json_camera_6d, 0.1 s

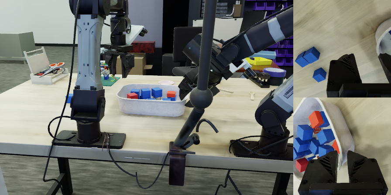R 132 13 786, -25 44 86, 61 76 -21, 17. L -111 -101 935, -1 93 38, 78 24 -58, 46. Camera 349, 0 -93 -36
{"right": {"position": [0.132, 0.013, 0.786], "rotation": [0.752, -0.472, 0.460, 0.609, 0.764, -0.213], "gripper": 0.017}, "left": {"position": [-0.111, -0.101, 0.935], "rotation": [0.629, -0.292, 0.721, 0.778, 0.243, -0.580], "gripper": 0.046}}

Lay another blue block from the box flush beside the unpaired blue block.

{"right": {"position": [0.132, 0.013, 0.786], "rotation": [0.752, -0.471, 0.461, 0.609, 0.764, -0.212], "gripper": 0.016}, "left": {"position": [-0.066, -0.101, 0.923], "rotation": [0.698, -0.251, 0.671, 0.716, 0.251, -0.651], "gripper": 0.046}}
